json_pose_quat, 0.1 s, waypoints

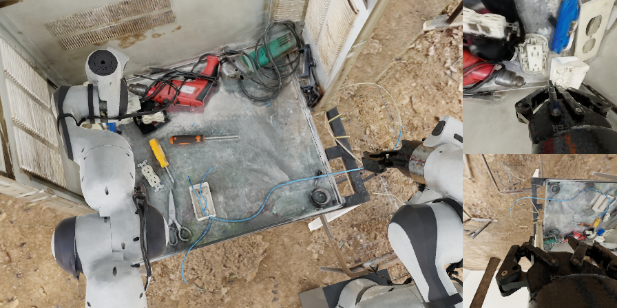R 345 -358 394, 45 1 -89, -3 100 0, 88. L 833 275 61, 29 21 -94, -11 98 18, 3. Camera 178 42 1255, 28 -8 -96, -27 -96 0
{"right": {"position": [0.345, -0.358, 0.394], "rotation": [0.232, -0.015, 0.972, 0.003], "gripper": 0.088}, "left": {"position": [0.833, 0.275, 0.061], "rotation": [0.150, -0.040, 0.983, 0.100], "gripper": 0.003}}

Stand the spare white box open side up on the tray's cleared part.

{"left": {"position": [0.821, 0.255, 0.130], "rotation": [0.146, -0.044, 0.984, 0.097], "gripper": 0.000}}
